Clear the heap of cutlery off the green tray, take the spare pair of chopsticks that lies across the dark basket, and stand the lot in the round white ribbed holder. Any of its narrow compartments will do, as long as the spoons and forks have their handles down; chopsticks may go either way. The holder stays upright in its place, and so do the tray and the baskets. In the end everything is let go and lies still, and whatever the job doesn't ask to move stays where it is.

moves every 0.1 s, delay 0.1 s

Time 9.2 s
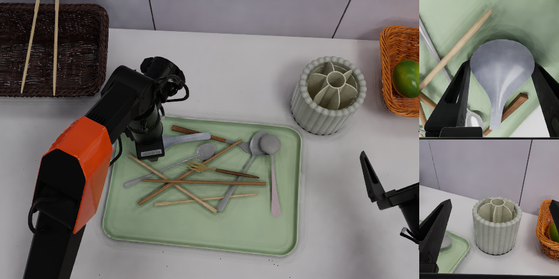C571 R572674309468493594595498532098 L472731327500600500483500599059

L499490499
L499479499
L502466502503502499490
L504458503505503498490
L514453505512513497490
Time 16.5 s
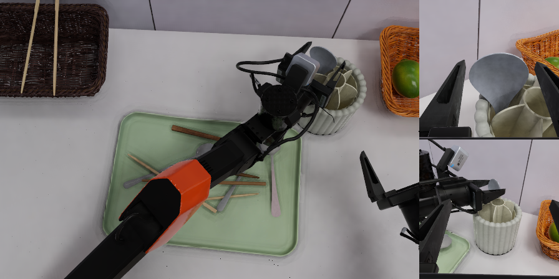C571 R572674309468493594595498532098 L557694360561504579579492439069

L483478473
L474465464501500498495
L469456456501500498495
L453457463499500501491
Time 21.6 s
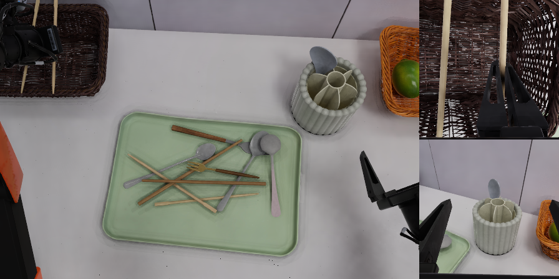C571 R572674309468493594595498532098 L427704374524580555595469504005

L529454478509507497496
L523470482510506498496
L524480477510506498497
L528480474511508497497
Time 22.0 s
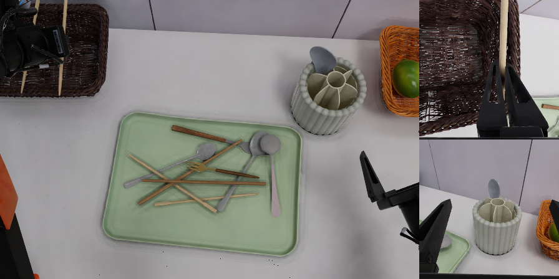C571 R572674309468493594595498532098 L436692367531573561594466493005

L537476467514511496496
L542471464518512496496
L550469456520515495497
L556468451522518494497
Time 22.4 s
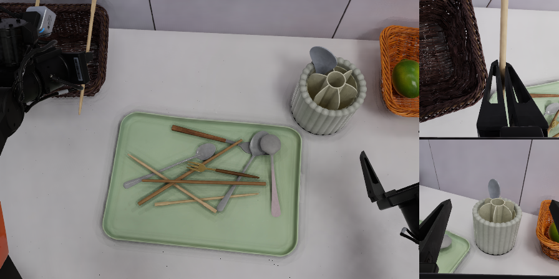C571 R572674309468493594595498532098 L451689356544561566589464474005

R489496497500493502492 L558467449523521493497
R477492493501486504492 L559468448522522492497
R463487489502476505481 L558471449521522492497
R454483486502469506485 L558473449521523491497
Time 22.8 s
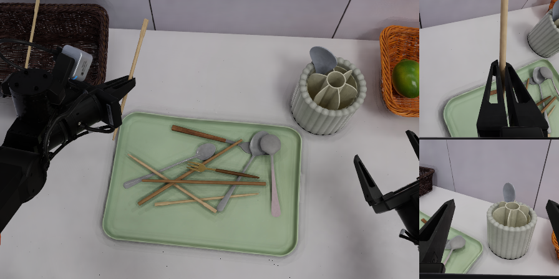C571 R565671307454491588589501546088 L473679338568536564573467441005

R453483487501467505479 L558475449521524490497
R452484488500467504485 L558478450520525490496
R453485489499467502479 L558480450518525490496
R453486489499466500485 L558482452518525490497
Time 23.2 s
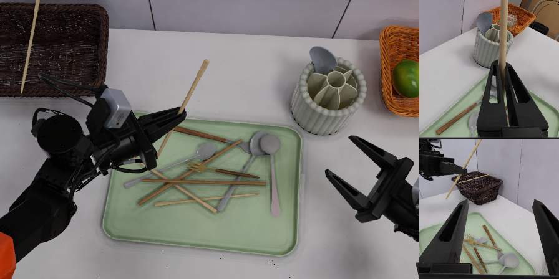C571 R546664301419485557557505582061 L495669318589508544545480413005

R459489492498469499483 L554487456515524491497
R464492494497472498489 L549492461513522491497
R474496498498480498490 L537496473509516494497
R481498500498487499495 L527500482506511496497
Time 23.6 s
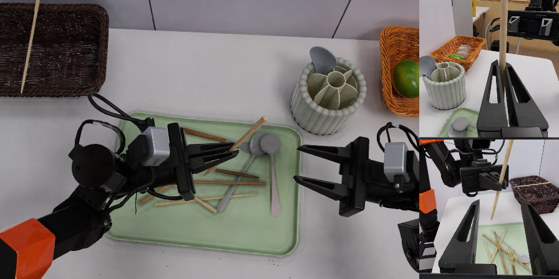C571 R530658296403486518518505598040 L514661301598487515515497401005

R490501501498494499500 L513500492503505498497
R496502502 L505500497
hold
L500498499
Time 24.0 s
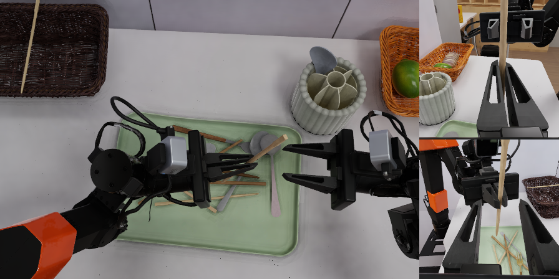C571 R527657296401487511510507599037 L519662298598484508508500400005

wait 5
R489500501
R479499503
R476498502
R479498502
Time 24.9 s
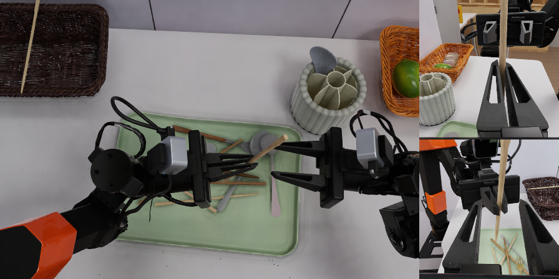C571 R522657297401487510510507599037 L519662298598484508508500400005

R481499502
R483499502
R490500501500500500464
R496500500500500500464
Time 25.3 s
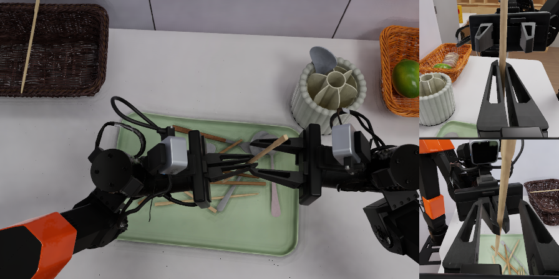C571 R515657298401487510509507599029 L519662298598484508508500400005

R500500501500500500480
hold
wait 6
L500501500499500500527
L500500500499500500527
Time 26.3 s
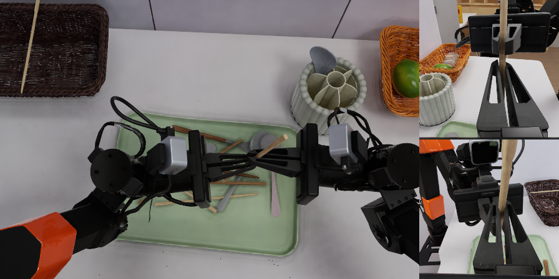C571 R514657298401487510509507599005 L519661298598484508508500400009

L500500500500500500518
hold
hold
hold
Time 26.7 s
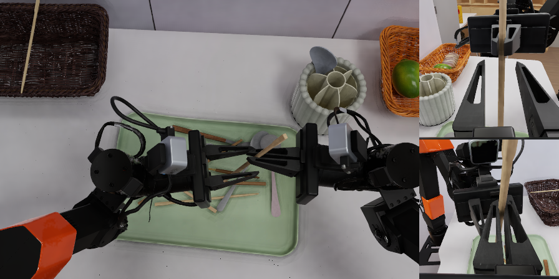C571 R514657298401487510509507599005 L519661298598484508508500400030

hold
L488502499
L477504497500498500500
L464505498500495500500
L458503497501495500500
R508501506498507500497 L465501498501495500500
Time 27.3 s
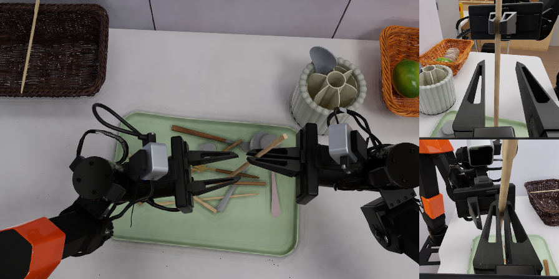C571 R514657298401487510509507599005 L510664296598485509509499400030

R516502513496514500497 L474499499501495500500
R529502521494523499497 L486498499
R538501526493530498497 L493498500
R544500527493532497497 L497498500
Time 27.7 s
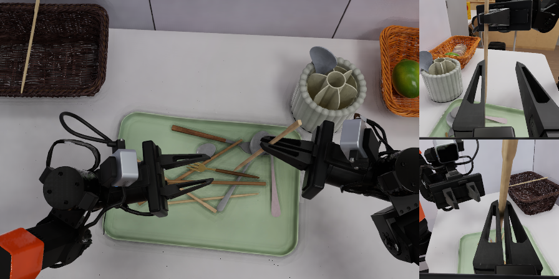C571 R522659306407490535533514593005 L502665296598485514514500401030

R546499527494532496497 L498500501
R547499528494532494497
R546500528493531493497
R547499530493531492497
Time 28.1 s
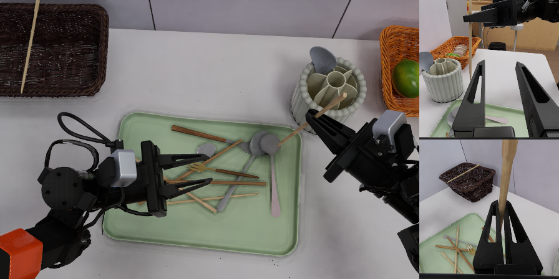C571 R540662318432503574573520566005 L502665296598485514514500401030

R547500531493530490497
R543501540493529489497
R539502548492528488497
R525507559491522489497
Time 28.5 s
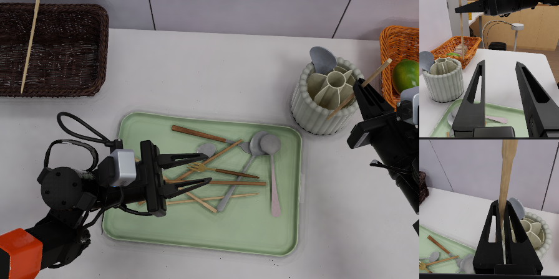C571 R559660331471518594596513527005 L502665296598485514514500401030

R513510566491516491497
R503512562493511494497
R499515554493507495497
R498515538494504496497
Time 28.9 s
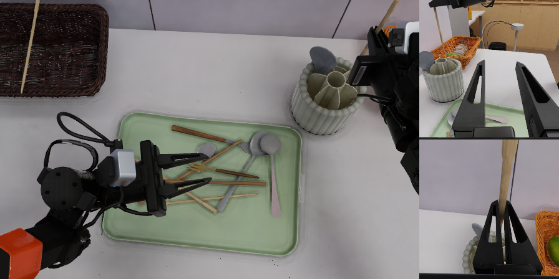C571 R565659352494527596600504505005 L502665296598485514514500401030

R499512527497503498497
R500510514498502499497
R501505506
R502502501
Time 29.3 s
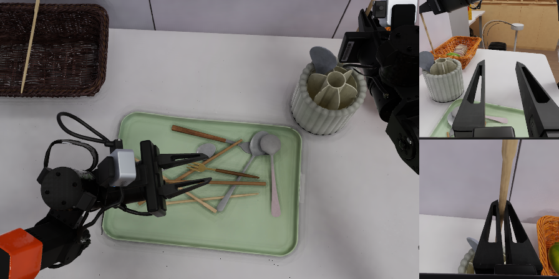C571 R565663361497531595600502502005 L502665296598485514514500401030

R502500501
R502500501
R502500500
hold
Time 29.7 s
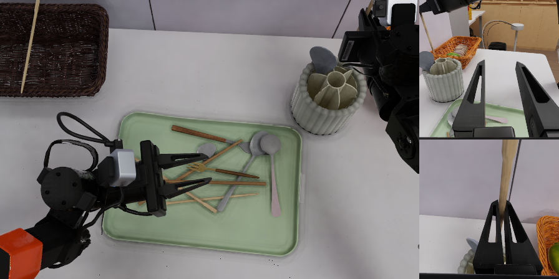C571 R565663361498531595600502502005 L502665296598485514514500401030

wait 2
R500505501501499499497
R500511501503499498497
R501519501
R500524501499500500497
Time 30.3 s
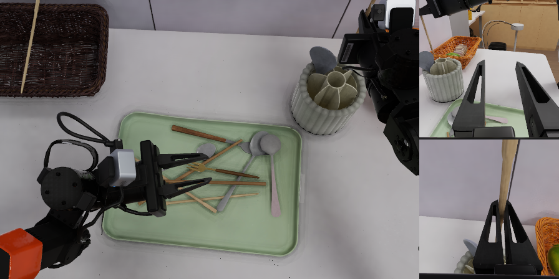C571 R565666362498529596600501502005 L502665296598485514514500401030

R500525501497500500497
R500527502497499500497
R500533502497499501497
R500538502496500501497
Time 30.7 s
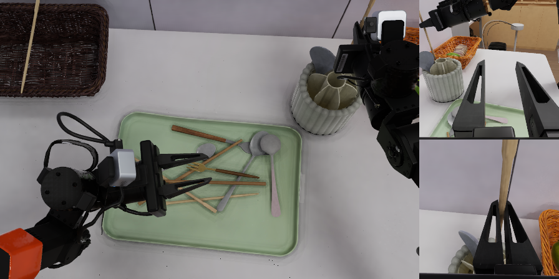C571 R566675362498531595600501502005 L502665296598485514514500401030

R499537501496500501497
R499533501496499500497
R499527500497499500497
R500524501498500501497
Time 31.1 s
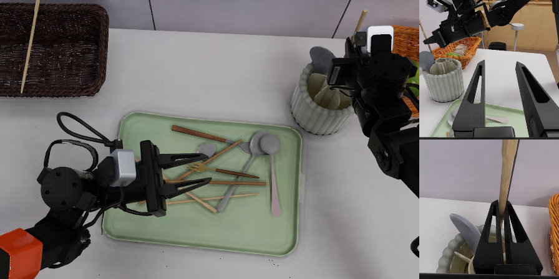C571 R566687362498535594600501502005 L502665296598485514514500401030

R499515500
R499507500
hold
hold
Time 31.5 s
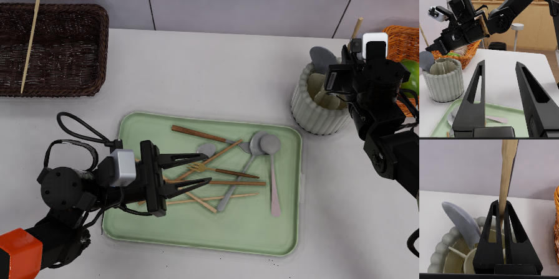C571 R566693362498537593600501502005 L502665296598485514514500401030

hold
hold
hold
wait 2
R499500500500500500516 L489503509497493502500
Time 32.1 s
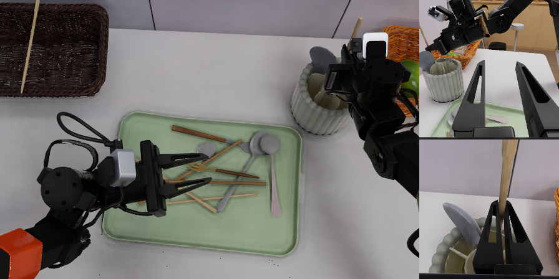C571 R566692362497537593600502502005 L502665296598485514514500401030

R499500500500500500516 L478507518494486504500
R500496486500500500514 L462509529491476507500
R501491471 L451510536490470509500
R502478451500500500523 L445508538489469511500
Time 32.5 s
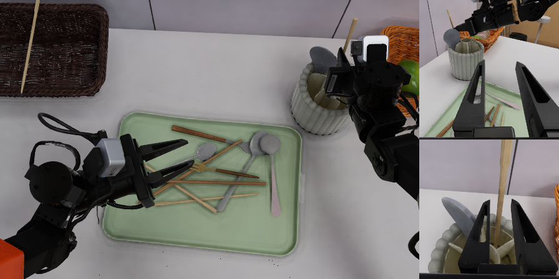C571 R566694360498538592600502502021 L492670306593497538537491408030

R501463439502500500521 L444507539489469512500
R503457432505497502533 L443506540489470513500
R505456429508495504524 L443509540488471514500
R509464435515490506527 L442511542486473516500
